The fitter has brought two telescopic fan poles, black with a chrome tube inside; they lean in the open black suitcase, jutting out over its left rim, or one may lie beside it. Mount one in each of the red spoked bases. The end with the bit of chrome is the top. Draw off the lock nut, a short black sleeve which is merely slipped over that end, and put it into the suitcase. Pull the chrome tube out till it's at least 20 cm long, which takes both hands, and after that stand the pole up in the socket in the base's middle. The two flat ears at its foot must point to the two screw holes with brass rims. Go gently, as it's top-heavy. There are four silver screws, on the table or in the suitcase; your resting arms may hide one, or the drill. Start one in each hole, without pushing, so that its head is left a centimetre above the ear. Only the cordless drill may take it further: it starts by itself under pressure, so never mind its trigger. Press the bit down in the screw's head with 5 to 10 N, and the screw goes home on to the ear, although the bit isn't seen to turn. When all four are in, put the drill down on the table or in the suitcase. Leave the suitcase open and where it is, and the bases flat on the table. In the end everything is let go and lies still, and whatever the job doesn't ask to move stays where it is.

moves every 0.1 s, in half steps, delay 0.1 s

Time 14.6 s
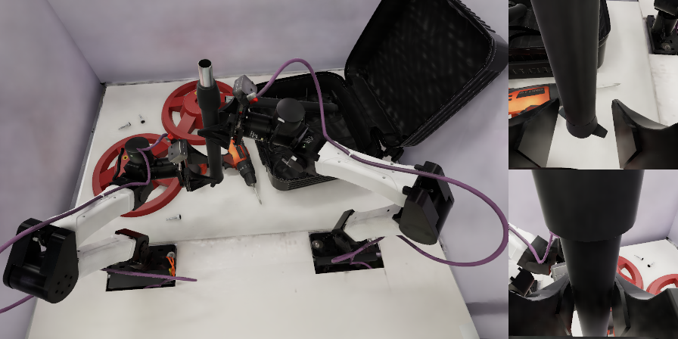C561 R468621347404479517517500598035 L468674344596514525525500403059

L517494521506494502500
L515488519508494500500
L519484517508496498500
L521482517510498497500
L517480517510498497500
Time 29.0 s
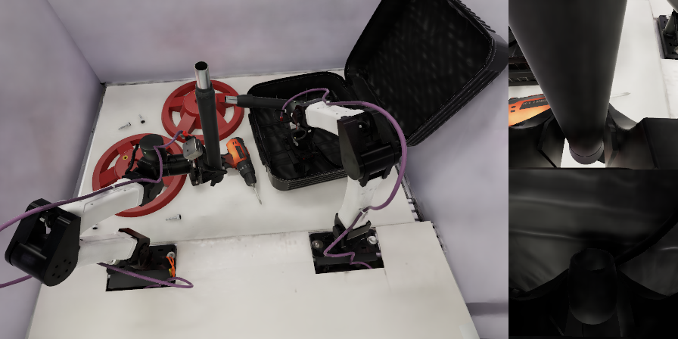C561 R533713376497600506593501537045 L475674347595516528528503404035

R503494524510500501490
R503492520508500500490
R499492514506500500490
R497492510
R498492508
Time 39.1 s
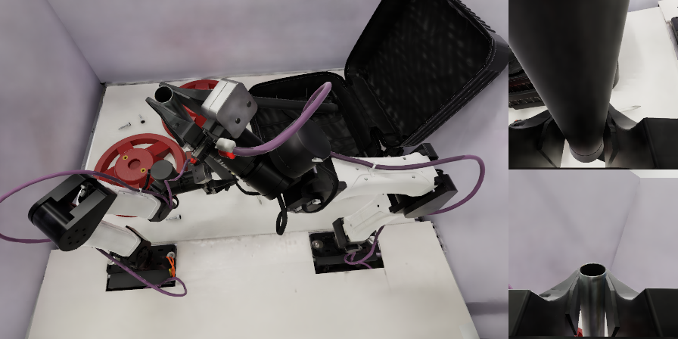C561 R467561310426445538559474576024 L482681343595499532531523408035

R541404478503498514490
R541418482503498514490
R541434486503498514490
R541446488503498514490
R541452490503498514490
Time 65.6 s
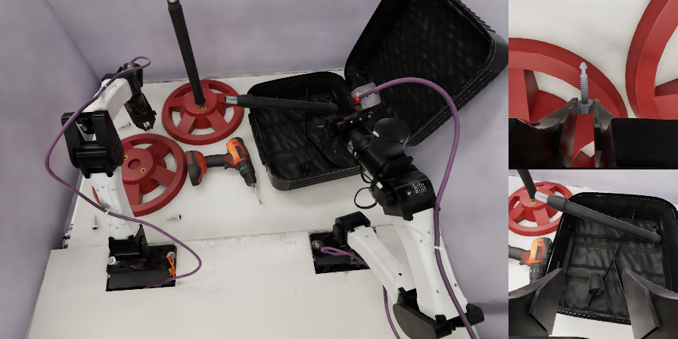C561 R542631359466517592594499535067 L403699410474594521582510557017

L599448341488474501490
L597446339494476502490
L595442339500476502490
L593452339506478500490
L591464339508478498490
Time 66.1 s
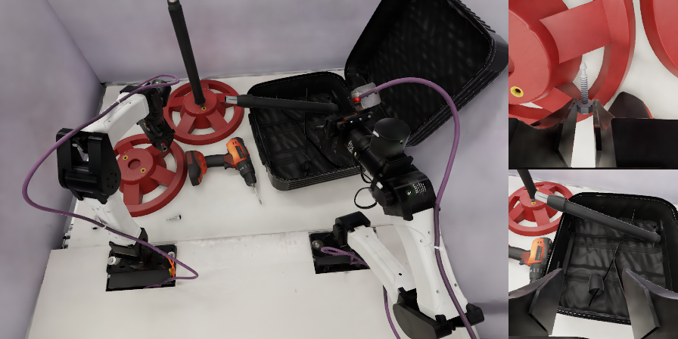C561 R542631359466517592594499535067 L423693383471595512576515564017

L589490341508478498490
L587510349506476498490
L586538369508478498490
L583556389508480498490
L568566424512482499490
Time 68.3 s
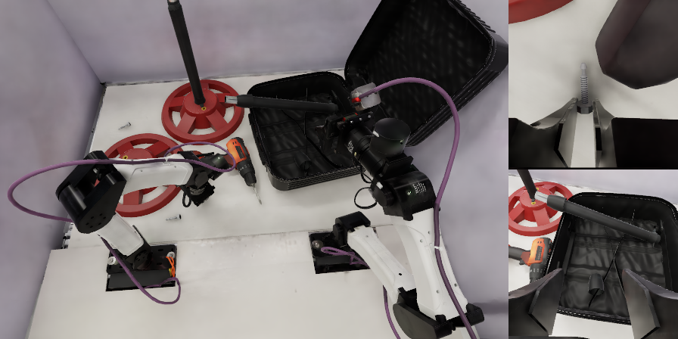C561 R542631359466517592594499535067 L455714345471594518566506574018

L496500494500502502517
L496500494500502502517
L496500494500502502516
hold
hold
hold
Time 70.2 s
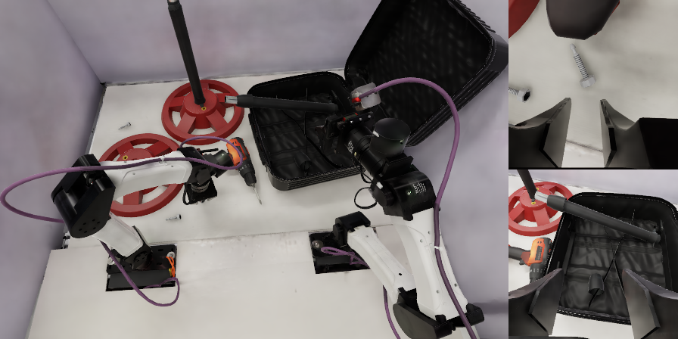C561 R542631359466517592594499535067 L458707340473594521592519534033

L508470502477620509500
L512470507480622505500
L513470511482622503500
L513472511482622501500
L513472513482622501500
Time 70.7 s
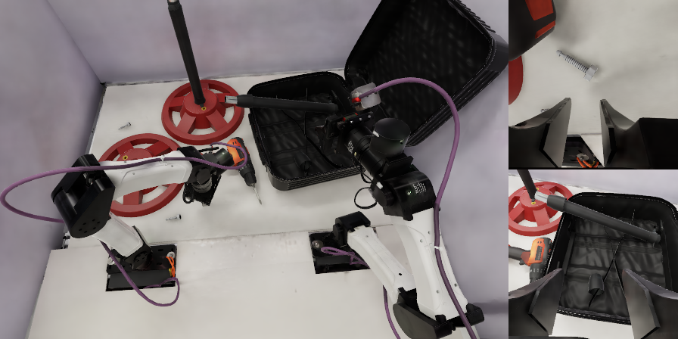C561 R542631359466517592594499535067 L457707337479595522591527468033

L513472513482622499500
L513474513484622497500
L513474513484622497500
L513476511484622495500
L514478509484624495500
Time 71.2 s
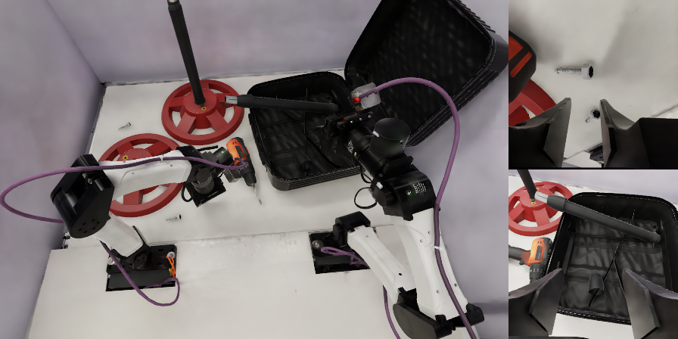C561 R542631359466517592594499535067 L455706336487597520554524420033

L512480505484624495500
L508482502482624497500
L504484498482624497500
L500486494480624499500
L500488492480614499500
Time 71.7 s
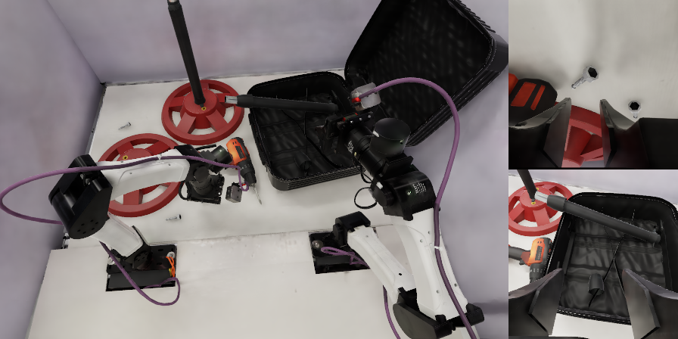C561 R542631359466517592594499535067 L453705338499599515485515402033

L499488488480606499500
L501488486482586497500
L501488484482568495500
L503488484486544495500
L503486482488528493500
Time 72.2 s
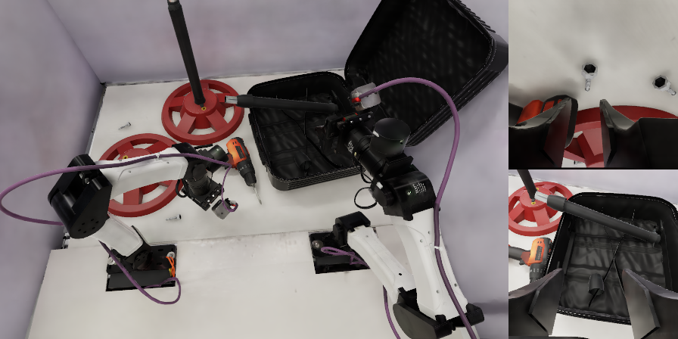C561 R542631359466517592594499535067 L451705339502600508439508421033

L503486482488516493500
L503486482490512493500
L503486482490508493500
L503486482490506493500
L501486484492504494500
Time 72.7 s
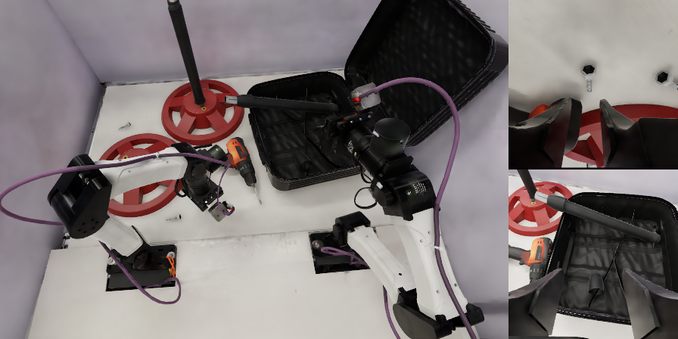C561 R542631359466517592594499535067 L451705339503600506432507427033

L503488490494502496500
L502492496
L504496500
L506498504
L506498508
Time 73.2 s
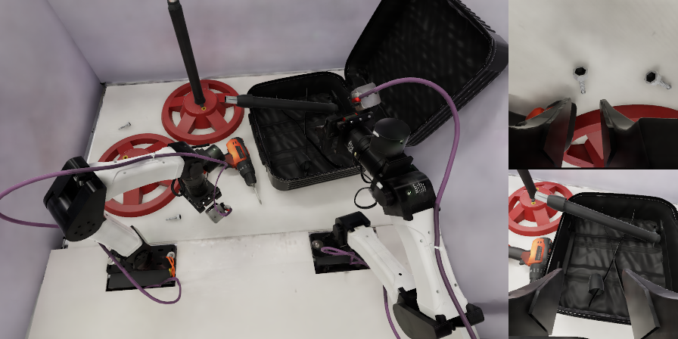C561 R542631359466517592594499535067 L450704337505600502431505428033

L504500506
L502502504
L500502504
L500502504
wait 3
L500508502
L500510502
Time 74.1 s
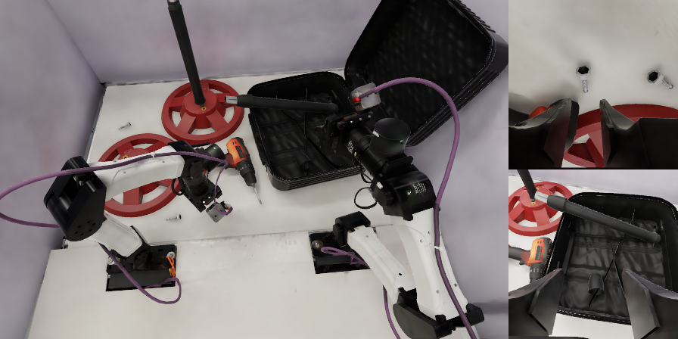C561 R542631359466517592594499535067 L451703337506600502431505428033

L502522502
L504530502
L506540502504498500500
L502546498
L498546494
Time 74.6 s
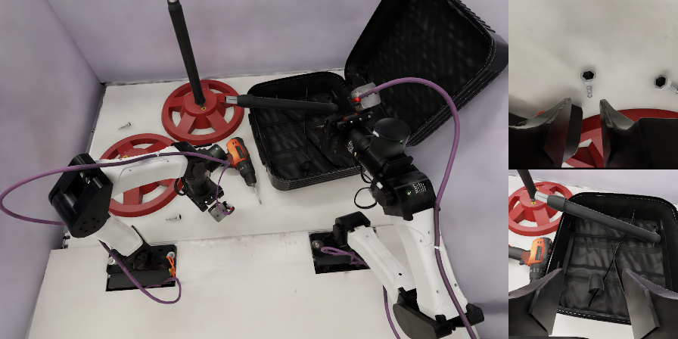C561 R542631359466517592594499535067 L452706338506600502431506427033

L498534496
L498530496
L496528496
L494530492
L495530490
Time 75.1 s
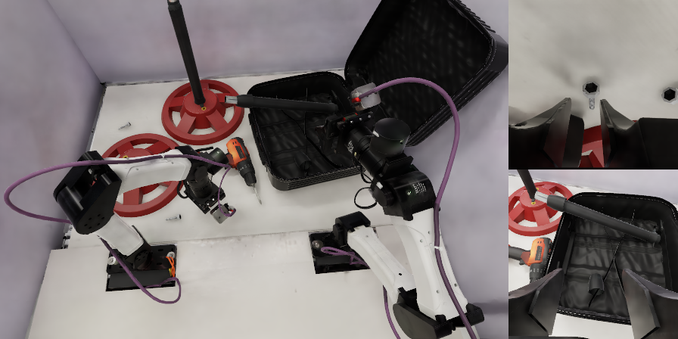C561 R542631359466517592594499535067 L452711339507600503432507427033

L494528492
L494528492
L493522490
L493518490
L493514490
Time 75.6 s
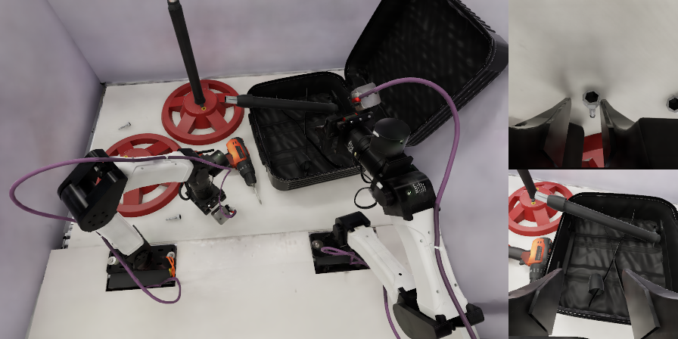C561 R542631359466517592594499535067 L453714339507600503432507427033

L493512490
L493512488
L491512487
L493512490
L494506496
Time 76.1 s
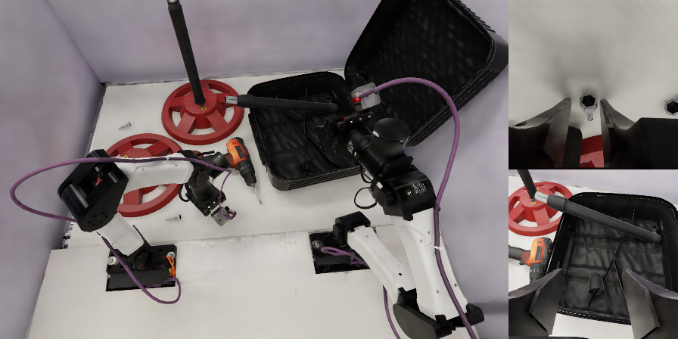C561 R542631359466517592594499535067 L452715338506600503432506427033

L496504498
L496504498
L496504498
L496504498500500502467
L496504498498500502467
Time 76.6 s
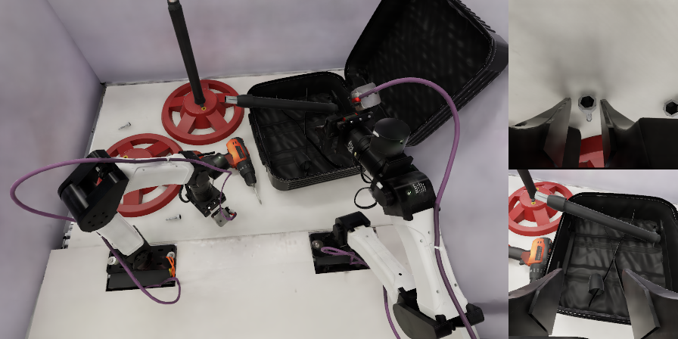C561 R542631359466517592594499535067 L452715338505600504432506427028

L496504496498500502478
L496504496498500502483
L496504496498500502483
L496504496498500502483
L496494496
L496482496
L498454498498498498490
L502424502498496494490
L515384523497490480490
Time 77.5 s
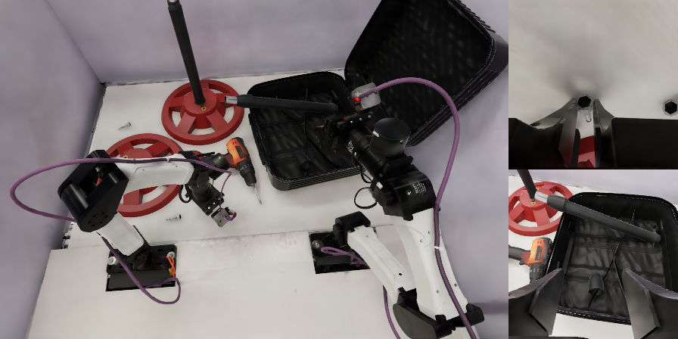C561 R542631359466517592594499535067 L452714338504600503432505427018

L530352544496484466490
L530348572489478445490
L525358586482476435490
L512386603477480421490
L511404621477486411490
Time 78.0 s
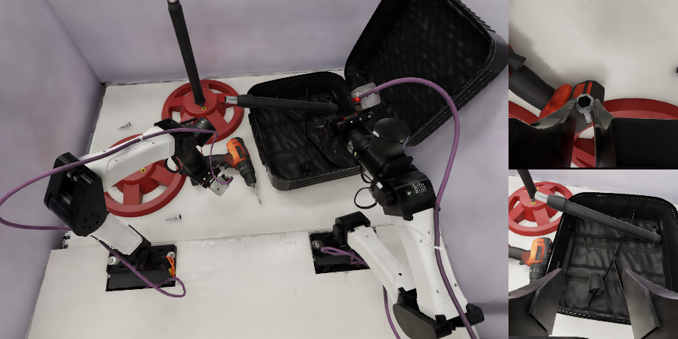C561 R542631359466517592594499535067 L454692351527596504448518416018

L507434623480486401490
L505446620486486393490
L507448619496476390490
L509438629506466388490
L500436642512458391490
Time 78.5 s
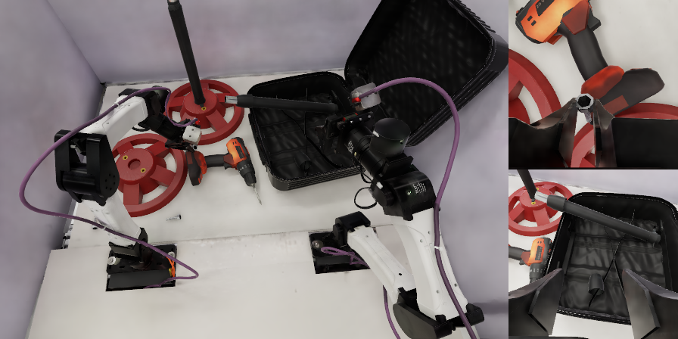C561 R542631359466517592594499535067 L446689375570572504481524405018

L489436652512450395490
L463444652510450400490
L443446655509450408490
L424434666517454419490
L402430679520454425490
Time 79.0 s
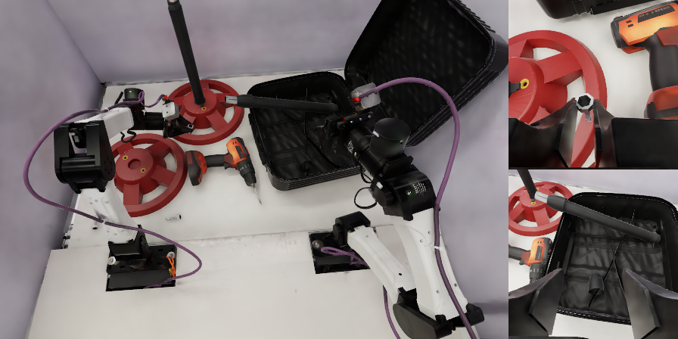C561 R542631359466517592594499535067 L441691397588533534527523406018

L393436694516454431490
L384442710514454435490
L411446721503458444490
L442438735499466456490
L488432710496476472490
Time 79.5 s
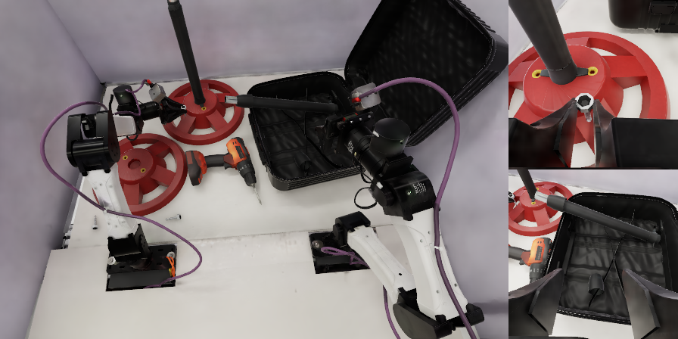C561 R542631359466517592594499535067 L431694424584513552552509415018

L533434656487486485490
L559440592484496495490
L561460560482500499490
L532488530482498501490
L503504518486496501490
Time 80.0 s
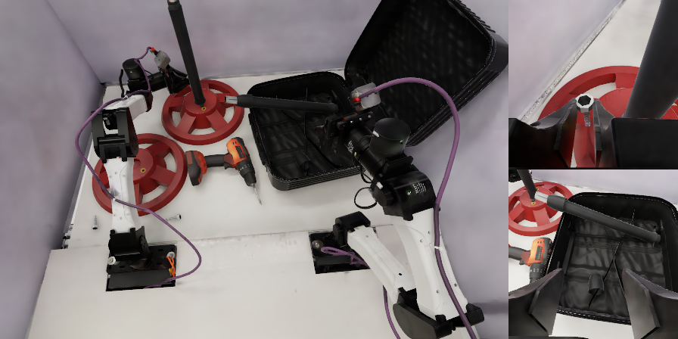C561 R542631359466517592594499535067 L437686449582509557557500418018

L491502510494496502490
L487486511
L487472513508496502490
L487468513512496503490
L489468513512498503490
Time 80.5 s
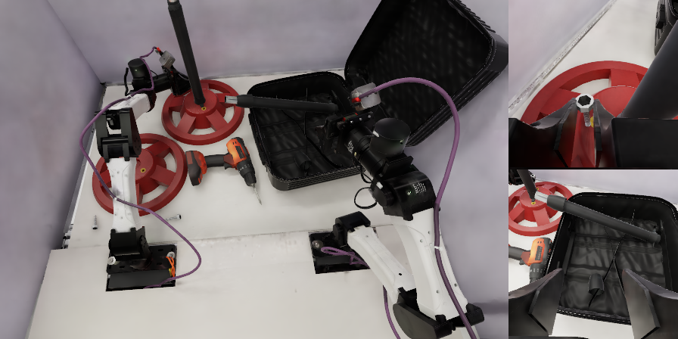C561 R542631359466517592594499535067 L439690450581514556558492419018

L489476509510498503490
L492482506508500502490
L496492502
hold
L502498498
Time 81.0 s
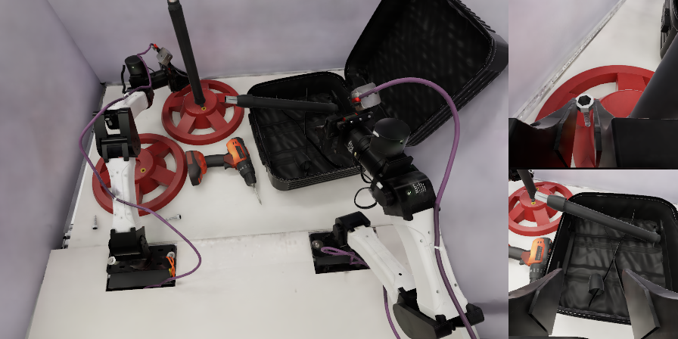C561 R542631359466517592594499535067 L437686451580512558559497419018

L504498498
L504500498
L504500498
L504498498
L504498498
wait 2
L504498496502500498490
L506500492
L511502485506500494490
L515506477510500493490
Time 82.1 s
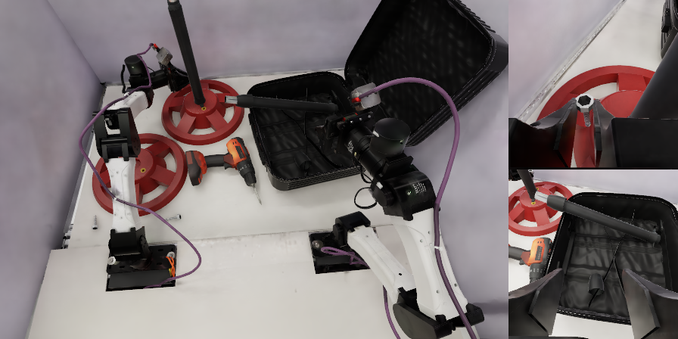C561 R542631359466517592594499535067 L437686451580512558559498419018

L515502477508500492490
L517482481514500495490
L519478481512500495490
L523480479510500495490
L523480479506500492490
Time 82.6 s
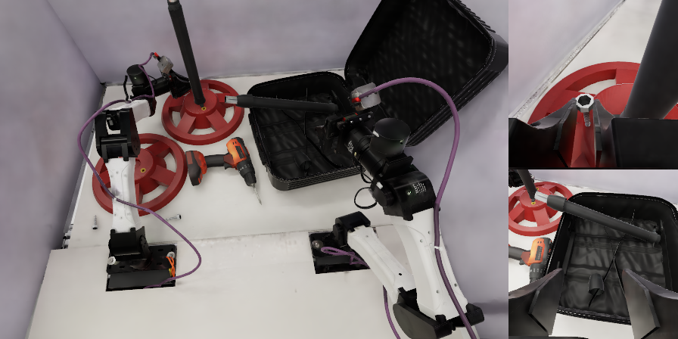C561 R542631359466517592594499535067 L437691449580508559559500419018

L523484481504500494490
L521486481504500494490
L519488485
L517488487
L517490489
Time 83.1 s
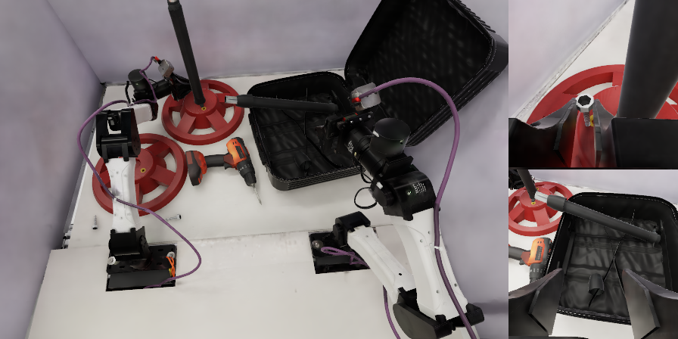C561 R542631359466517592594499535067 L439691447581503559559503419018

L515490491
L513488491
L511490491
L511488491
L510490493
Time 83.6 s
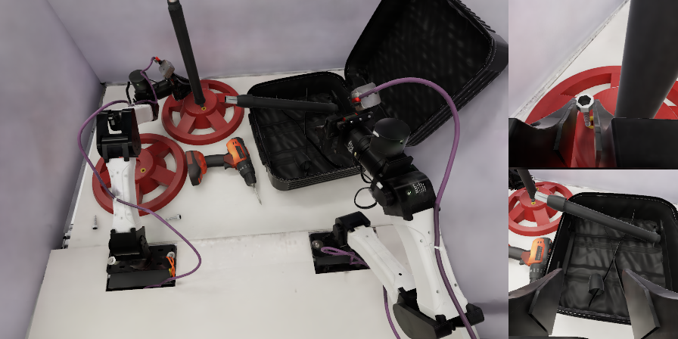C561 R542631359466517592594499535067 L440691447581503559559503419018

L508490494
L504488498
L498488500
L496488502
L496490502
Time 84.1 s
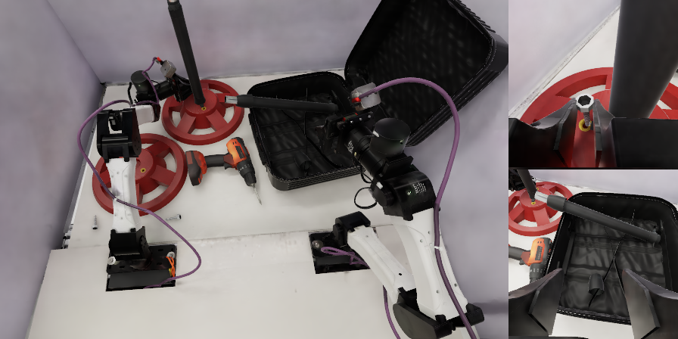C561 R542631359466517592594499535067 L441691446581503559559501419018

L496494502
L496496502
L496496502
L496496502
L498496502
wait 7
L500496502
L500496502
L500496504
L500498504
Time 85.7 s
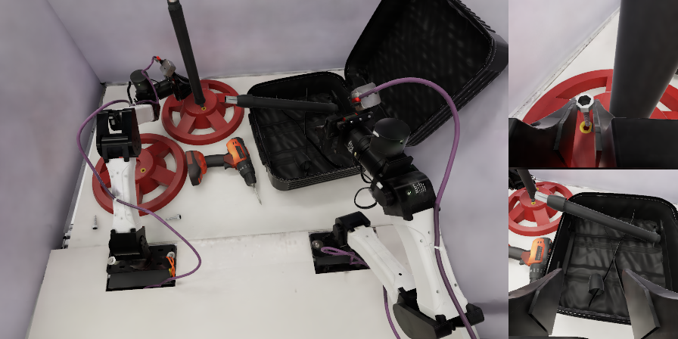C561 R542631359466517592594499535067 L441689446581503559559501419018

hold
L500506502
L500510500
L500510500
L500512500
L500512500
L500512500
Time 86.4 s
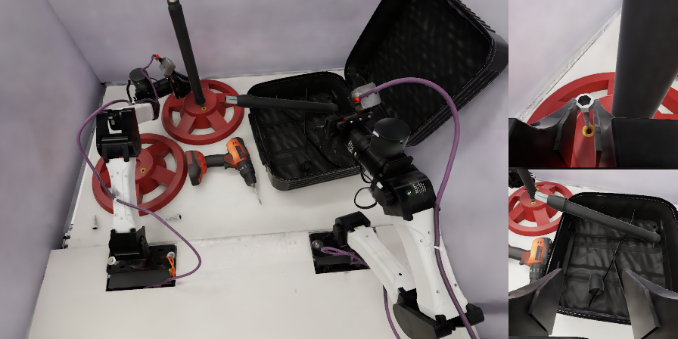C561 R542631359466517592594499535067 L441688446581502559559502419018

L500510500
L500508500
L500508500
L500508500
L500506500
L500506500
L500506500
L500506500
L500506500
L500506500
L500506500
L500506500
L500506500
L500506500
L500506500
L500506500
L500506500
L500504500
L500506500
L500506500
L500508500
L500512500
L500516500
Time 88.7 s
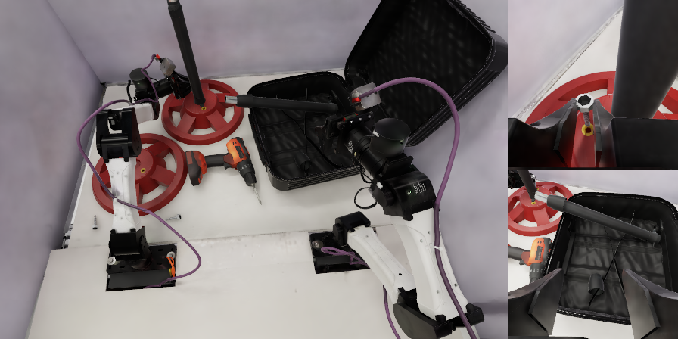C561 R542631359466517592594499535067 L441689446581502559559502419017

L500520500
L500520500
L498522500
L498520500
L498516498
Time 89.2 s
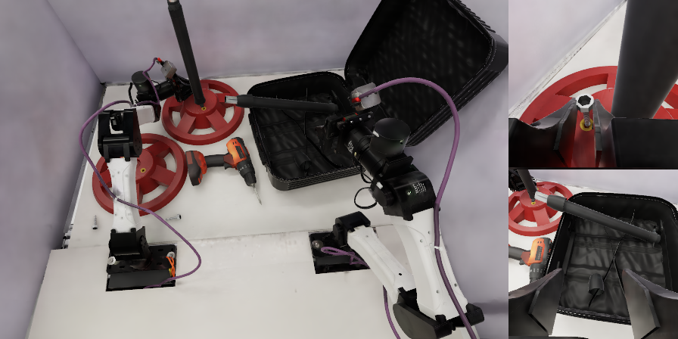C561 R542631359466517592594499535067 L441692446581503559559501419017

L500520498
L498522496
L498520496
L498516496
L500518496
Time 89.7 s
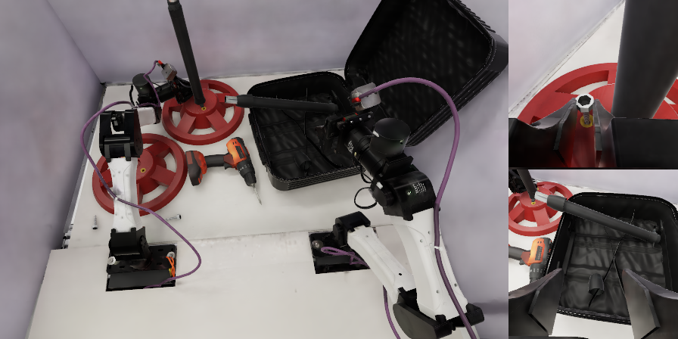C561 R542631359466517592594499535067 L441694446581502559559502419017

L500518496
L500518498
L498518498
L498518498
L498518498
